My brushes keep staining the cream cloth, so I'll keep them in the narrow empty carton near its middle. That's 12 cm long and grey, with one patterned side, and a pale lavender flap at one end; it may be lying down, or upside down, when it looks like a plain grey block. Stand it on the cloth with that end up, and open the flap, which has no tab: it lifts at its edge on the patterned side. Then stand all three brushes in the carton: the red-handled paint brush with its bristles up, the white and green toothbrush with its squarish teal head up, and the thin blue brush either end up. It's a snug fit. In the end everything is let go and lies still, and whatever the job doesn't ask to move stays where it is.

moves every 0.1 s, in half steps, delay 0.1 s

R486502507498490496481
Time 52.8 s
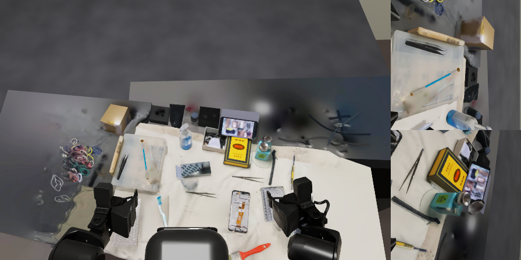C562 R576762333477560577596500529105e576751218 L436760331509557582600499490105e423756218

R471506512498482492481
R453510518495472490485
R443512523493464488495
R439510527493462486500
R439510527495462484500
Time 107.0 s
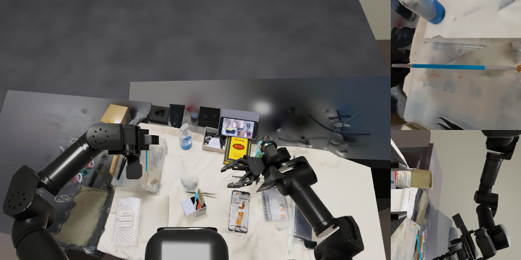C562 R525749334406499467467501594052e601730274 L455759374515589542401514506005e391700293

L534450464534520490496
L536448460534520490496
L537442450533520488496
L535440444535520488496
L539434436535520488496
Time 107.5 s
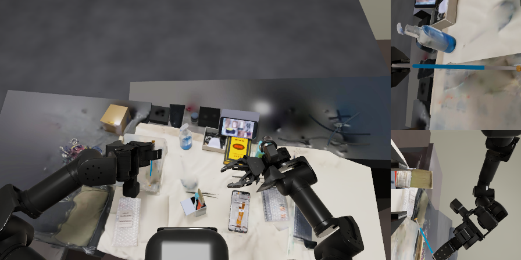C562 R525749334406499467467501594052e601730274 L463747363532571563406518528005e379701279

L540432426534520490496
L542428420533520488496
L542426414533520488496
L543430412533520488496
L546432414533520488496
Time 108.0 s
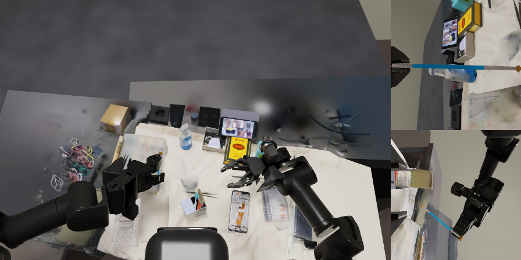C562 R525749334406499467467501594052e601730274 L472732345548549573413516547005e370699266

L542448424529516488496
L539462434526514491496
L535474444520512493496
L537480446522512491496
L543486446523512489496
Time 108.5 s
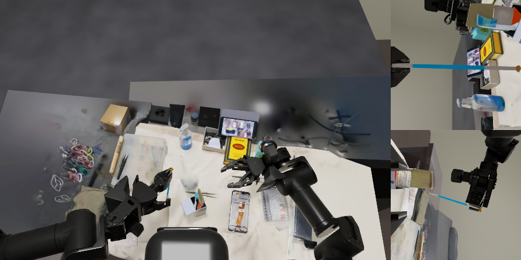C562 R525749334406499467467501594052e601730274 L482720329561526575421509561005e368699257

L538496452518510491496
L536500458516510493496
L534502466518508493496
L532506468514508493496e514544499
L525508477510506493496e512538497
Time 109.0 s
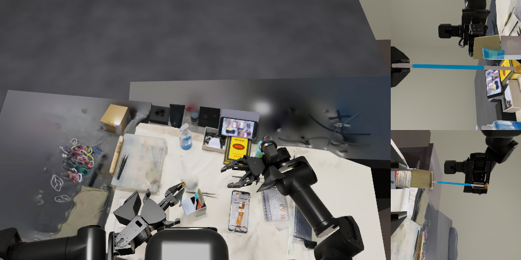C562 R525749334406499467467501594052e601730274 L493719316570507571429503570005e370707257

L517504487508504496496
L514502491508502498496
L512502491506502498496
L510502493504502498496
L508502496506502498496
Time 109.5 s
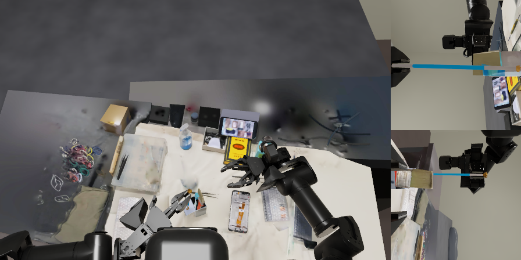C562 R525749334406499467467501594052e601730274 L496719313572501569431501572005e372713257

L508502494506502498496
L508504494
L510502495504502500496
L506500500
hold
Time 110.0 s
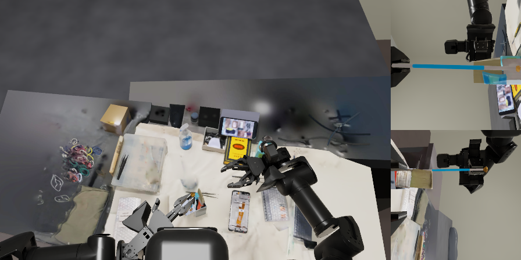C562 R525749334406499467467501594052e601730274 L499719311573497568432500573005e373715258

hold
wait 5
L513502515500494500496
L528504531498488500496
L532510532498488498496
L528516531498488498496
